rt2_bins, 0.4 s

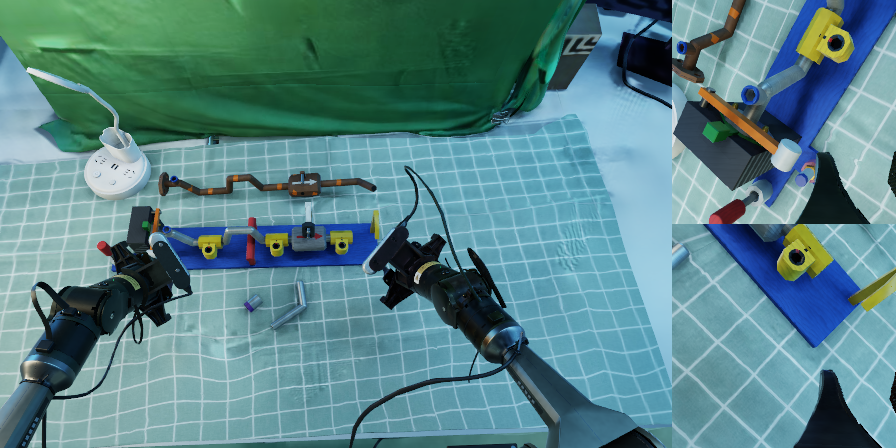R 343 -157 120, 53 24 -82, 70 -67 25, 35. L 329 257 131, 52 -6 -85, -77 -47 -43, 36. Camera 48 -27 902, 43 -3 -90, -3 -100 2

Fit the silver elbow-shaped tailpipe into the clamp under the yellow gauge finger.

0 126 119 132 165 142 83 164 118 84 121 174 140 55 163
